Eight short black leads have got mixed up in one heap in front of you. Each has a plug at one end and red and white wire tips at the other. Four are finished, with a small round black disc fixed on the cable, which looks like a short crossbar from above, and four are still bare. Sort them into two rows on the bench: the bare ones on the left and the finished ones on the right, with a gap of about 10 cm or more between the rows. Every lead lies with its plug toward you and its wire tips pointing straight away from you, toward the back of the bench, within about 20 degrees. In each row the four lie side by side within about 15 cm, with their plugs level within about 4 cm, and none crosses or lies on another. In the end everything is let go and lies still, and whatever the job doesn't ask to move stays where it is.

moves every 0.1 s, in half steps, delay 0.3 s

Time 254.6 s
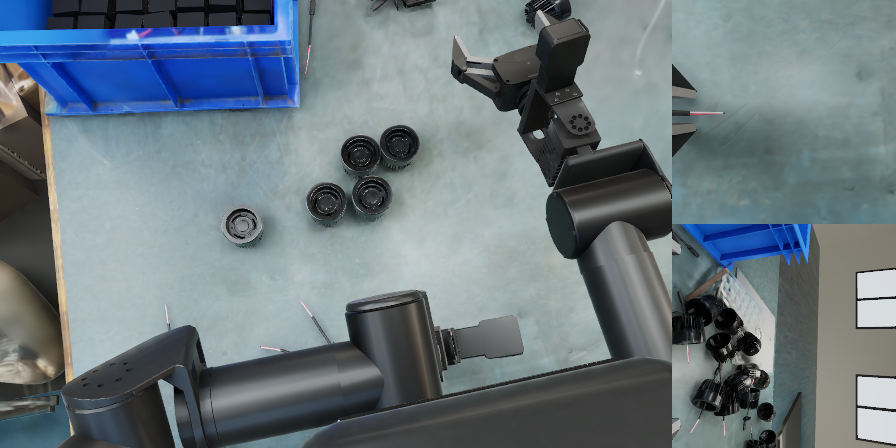C576 R551687368470524592595499531107e585657234 L531734261521598503516500401019e453650238

L500504498500500500481
L500500498500500500490
L500500500
hold
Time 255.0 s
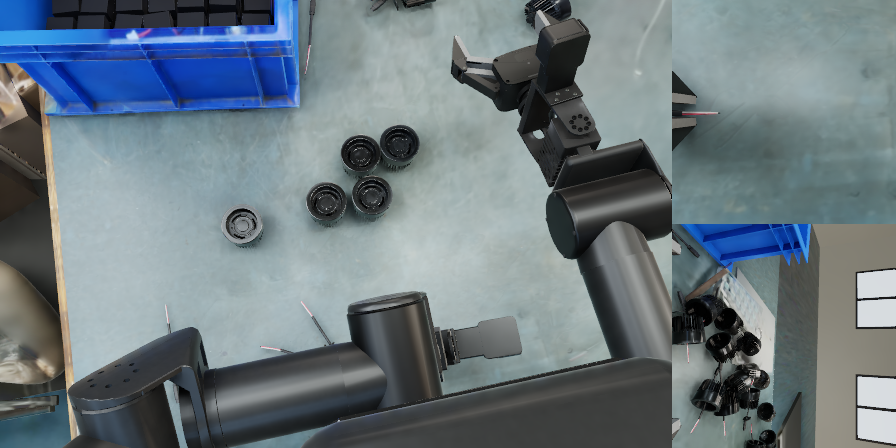C576 R551687368470524592595499531107e585657234 L531737261521598503516500401002e454650237

hold
L500492500
L500484500
L502466502e492492515
L500452502e489488519
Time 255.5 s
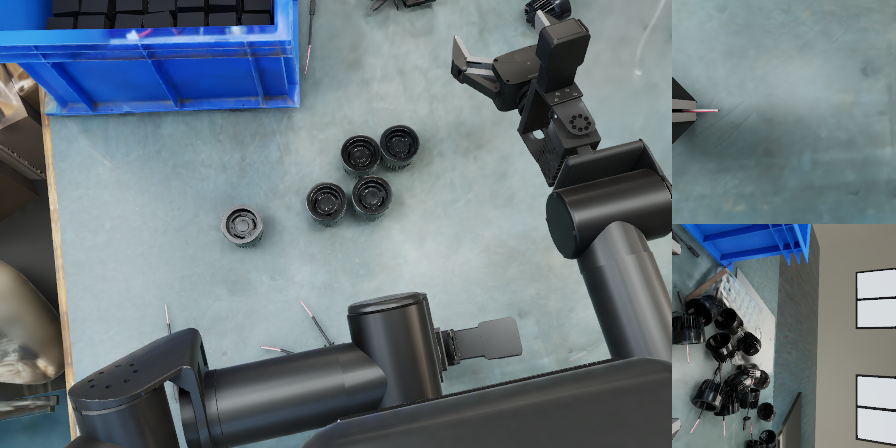C576 R551687368470524592595499531107e585657234 L531736261521598503516500401002e454650237

L498454512
L499468510
L497486506
L498494504
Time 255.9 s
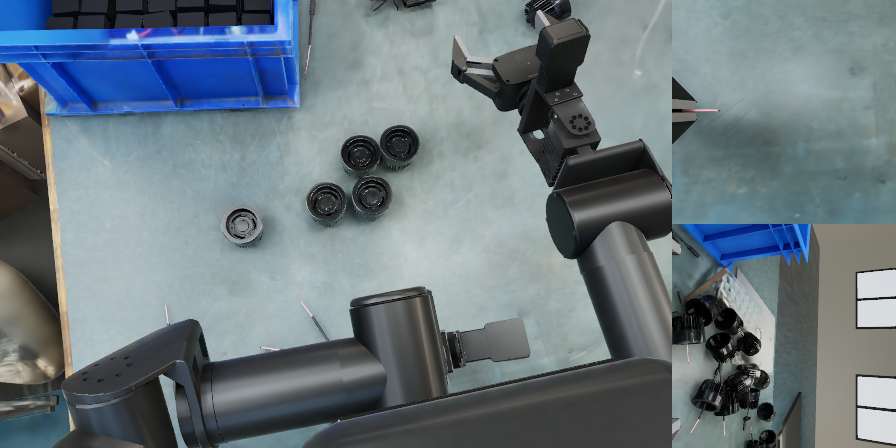C576 R551687368470524592595499531107e585657234 L532730260521598503516499401002e453649239

L496498503
L498500504
hold
hold
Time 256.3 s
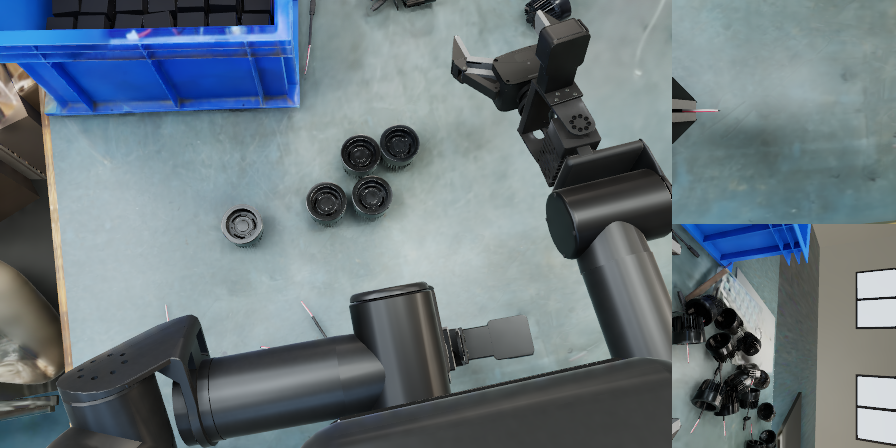C576 R551687368470524592595499531107e585657234 L532727261521598503516500401002e452649240

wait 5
L484500502500492502498
L467500504500482502498
L433502503499464504498
L405502504499450504498
L389504504500440502498
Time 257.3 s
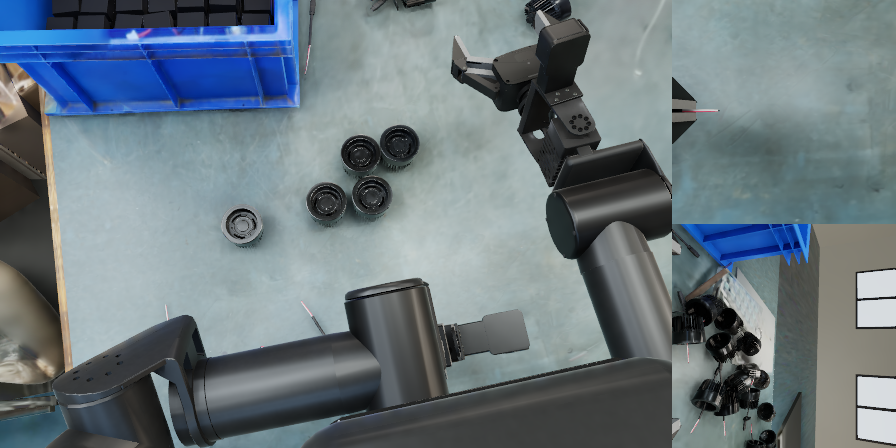C576 R551687368470524592595499531107e585657234 L529727262520598505520501402002e451649238

L382504509500438502498
L380506509500436502498
L380506507502436500498
L383506503504438499498
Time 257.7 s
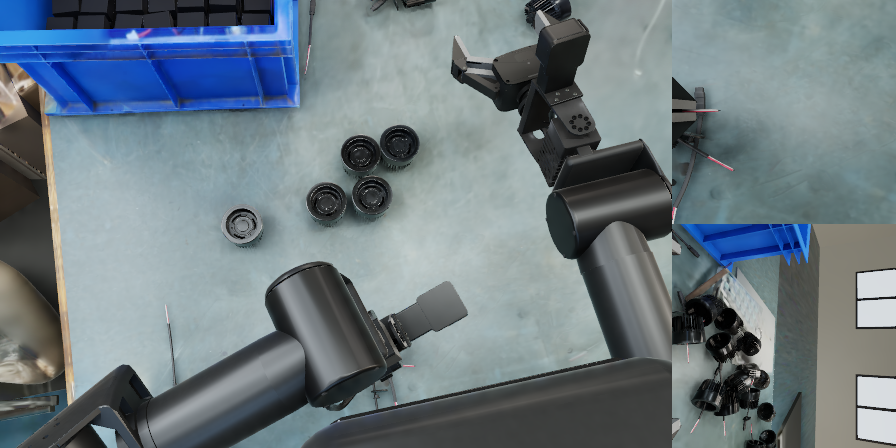C576 R551687368470524592595499531107e585657234 L510726266514598513553504415002e442653224

L383506501504438499498e467492411
L383506501505438495498e464484421
L374508508506438497498
L376508504509438495498
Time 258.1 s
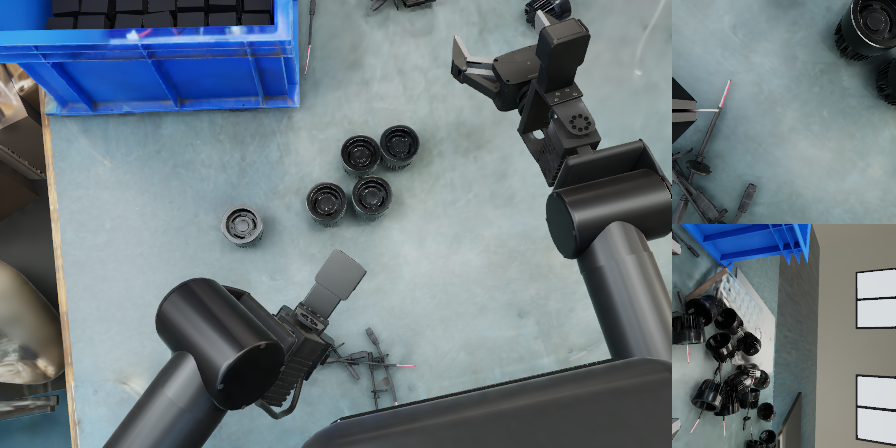C576 R551687368470524592595499531107e585657234 L486726270506597522584507447002e436654205

L383506503511440493498
L391516500509446493498e489482442
L403528500509452493498e496488455
L440540494504472497498
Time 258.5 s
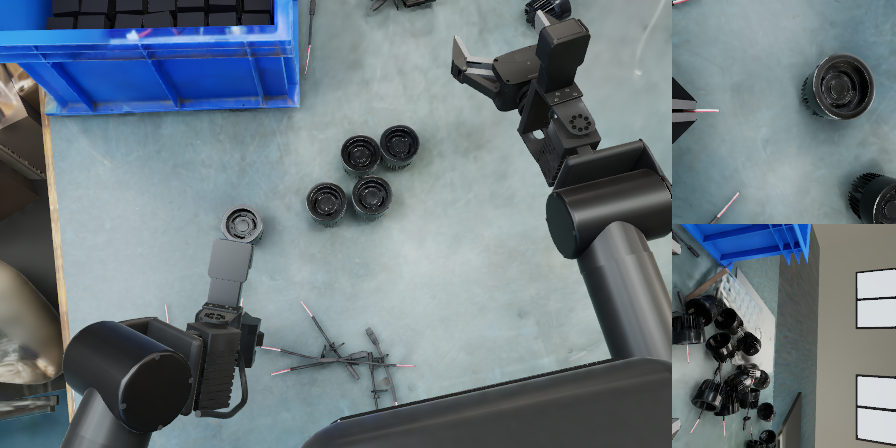C576 R551687368470524592595499531107e585657234 L462726274499595531599505489002e431651191

L479544489500490498498
L503536492
L505526495
L504512499500502500518
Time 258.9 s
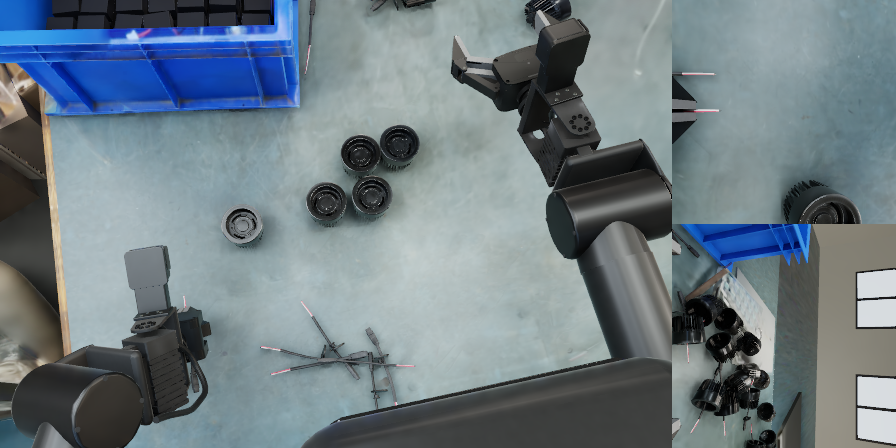C576 R551687368470524592595499531107e585657234 L445732275493593535599501517002e430649184

L504502501500502500518
L504500501500500500514
hold
hold
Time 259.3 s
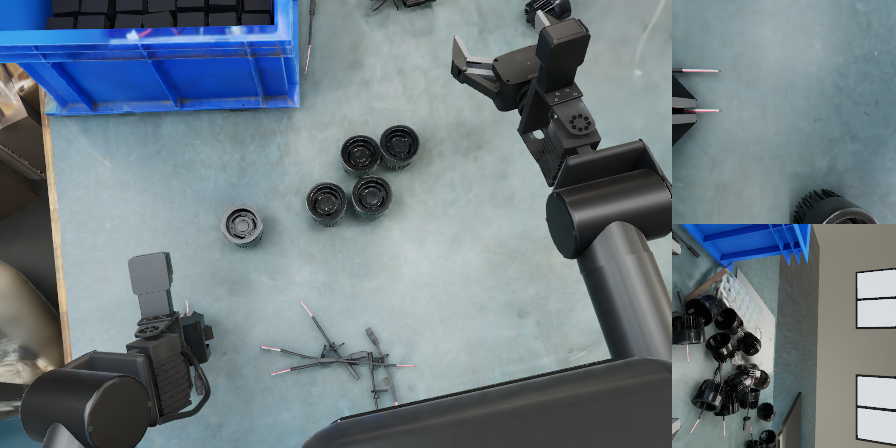C576 R551687368470524592595499531107e585657234 L445736274493593535599501517010e431649184

L504500499
hold
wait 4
L500486498
L500472500
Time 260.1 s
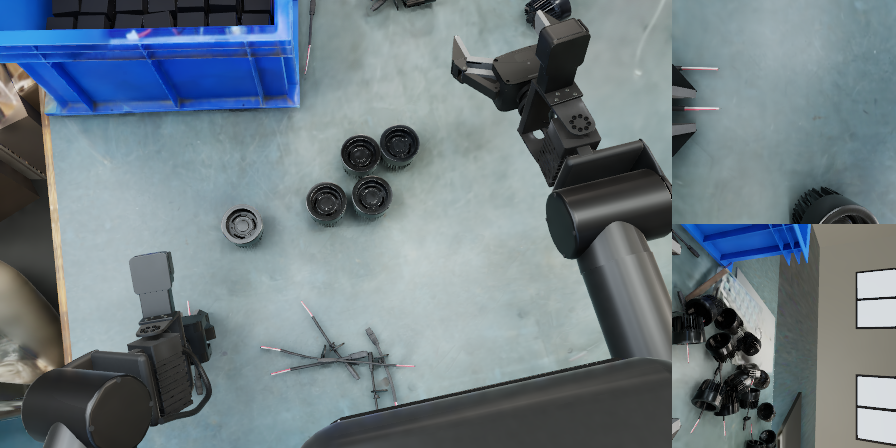C576 R551687368470524592595499531107e585657234 L446736274493593535599501517019e431650184

L521452497496514503500
L541438491493528509500
L575454494490548513500
L600478489486564516500
L611494486484570516500
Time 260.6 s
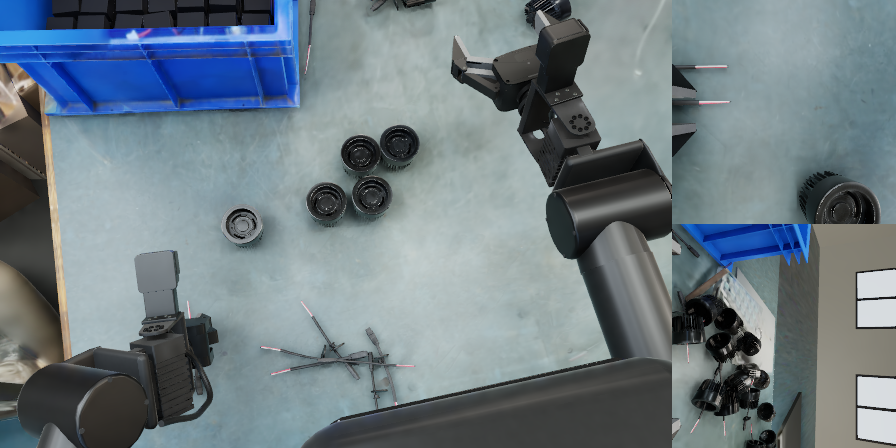C576 R551687368470524592595499531107e585657234 L449729272493594532599504510019e431650185

L610496492486570514500
L610498492486572512500e510506612
L612498492487572510500e496488641
L604500493487572510500
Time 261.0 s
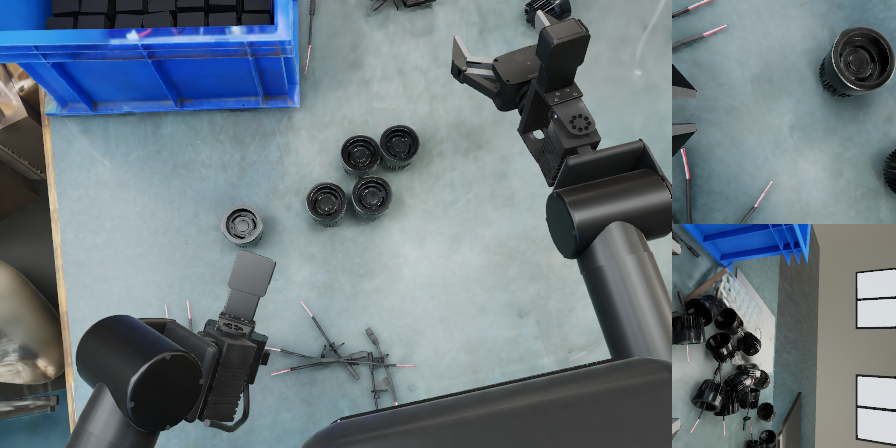C576 R551687368470524592595499531107e585657234 L468726267495597523593513466019e431651197

L595502496489572511500
L601500495489574509500
L601500495489574507500e573446653
L599498499491574505500
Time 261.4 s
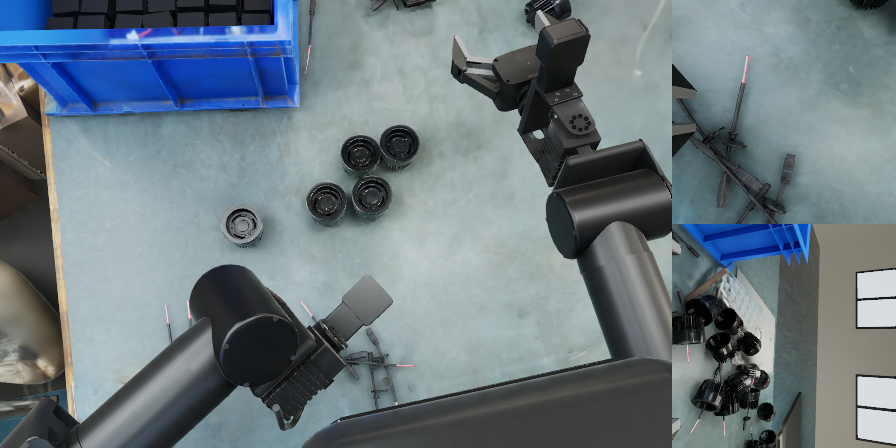C576 R551687368470524592595499531107e585657234 L494727261499599511558510419019e436649226

L595498502494572503500
L568498503498554504500
L541498509501536504500
L515500508500516502500e530466532
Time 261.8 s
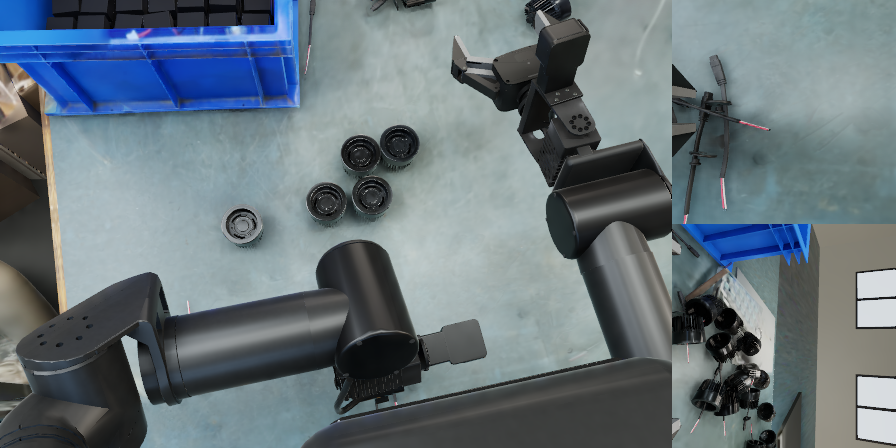C576 R551687368470524592595499531107e585657234 L514728257501600501517501401019e448641249

L503498508e510480517
L493500509
L498500504
hold
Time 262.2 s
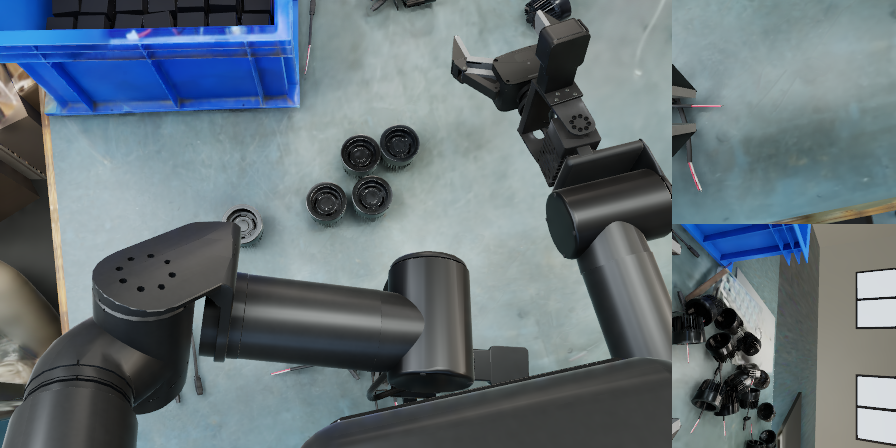C576 R551687368470524592595499531107e585657234 L522727257500600499495499400019e459632260

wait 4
L502510500500500500492
L504520501500500500492
L502532500500500500495
L501540492
L499534492
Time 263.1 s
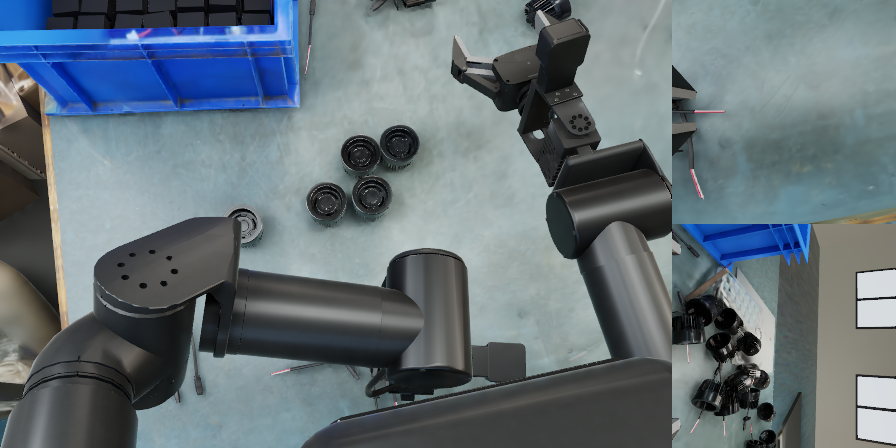C576 R551687368470524592595499531107e585657234 L522729258500600500495500400015e460632261

L501526490
L503514494500500500487
L503504492498498500487
L502500498500498500495
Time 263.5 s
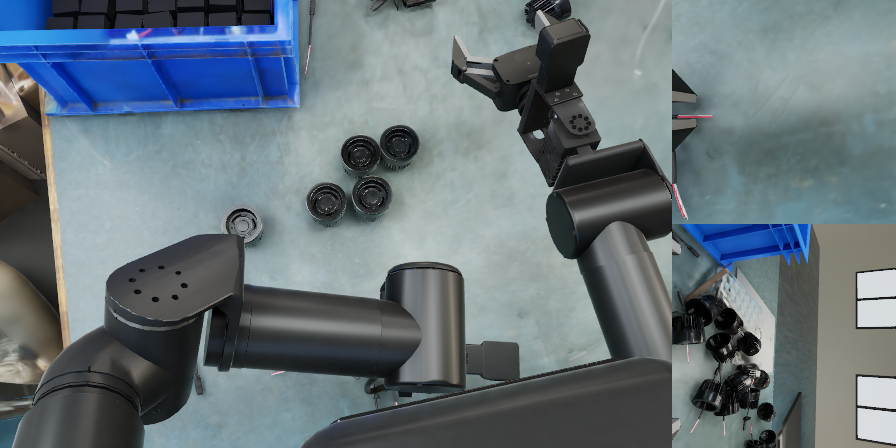C576 R551687368470524592595499531107e585657234 L522735259500600500495500400013e461635258

hold
hold
hold
L500492500
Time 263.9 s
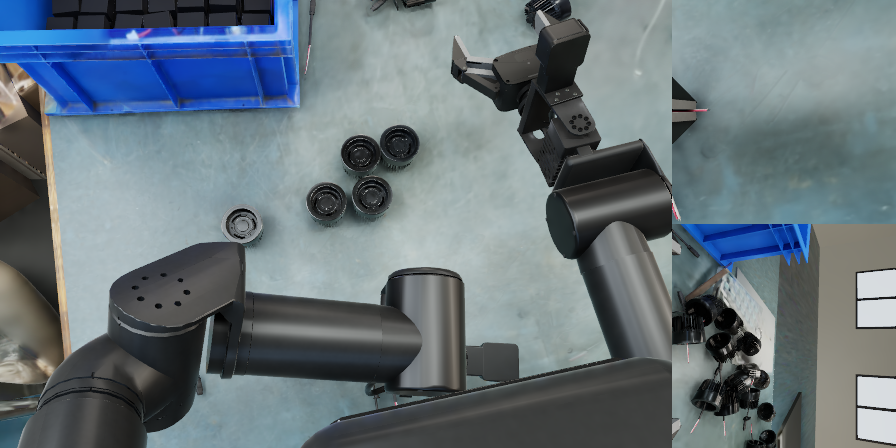C576 R551687368470524592595499531107e585657234 L522736258500600500495500400002e461636257

L500484500
L500464498
L498450500
L501458504
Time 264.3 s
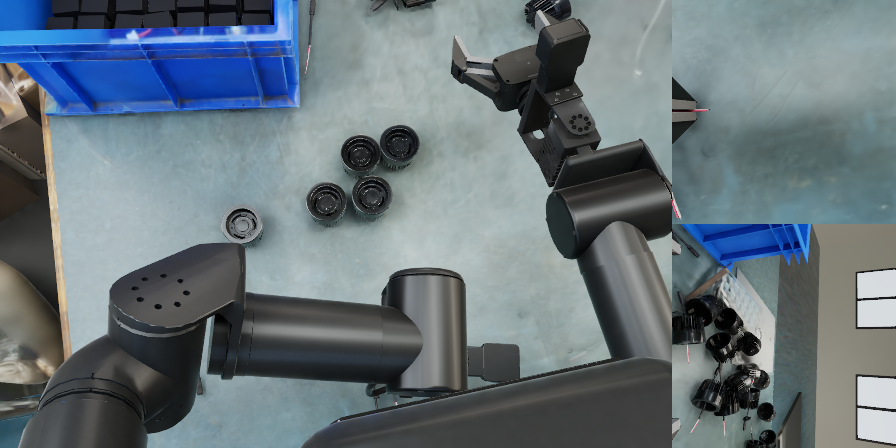C576 R551687368470524592595499531107e585657234 L522735258500600500496500400002e461636257

L501470506e494484515
L498486504e496486514
L499494510
hold
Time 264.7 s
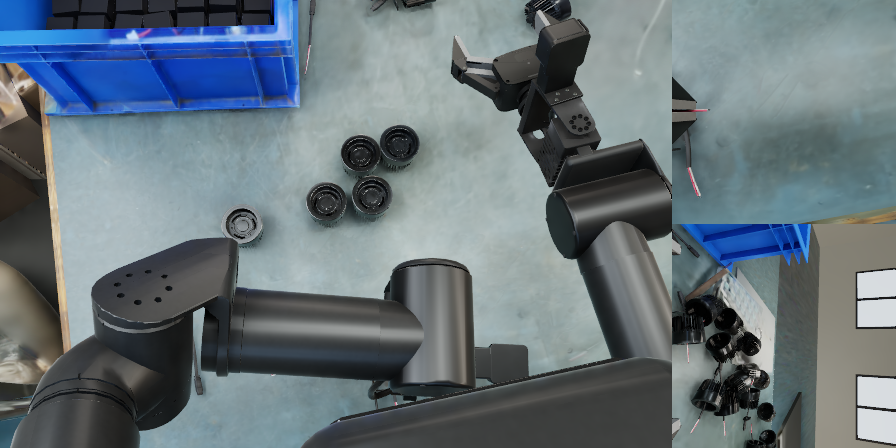C576 R551687368470524592595499531107e585657234 L522727257500600499496499400002e459636257

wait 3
L483500506500490500498
L468500510500478500498
Re529494508 L431504515500450500498
Re537492511 L409504518500430498498
